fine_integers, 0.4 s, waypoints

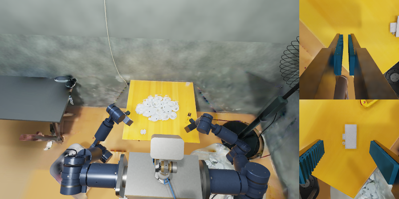R 439 -236 66, 21 14 -97, 54 -84 0, 55. L 470 242 97, 26 -22 -94, -66 -75 0, 6. Camera -151 49 1312, 56 3 -83, 5 -100 0
43905,-23562,6616,-29242,-8587,-3726,5520,47048,24217,9665,27886,-10566,4896,648

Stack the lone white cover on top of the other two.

44157,-24296,5074,-29307,-8414,-3693,5488,46910,23911,9612,27869,-10578,4934,658
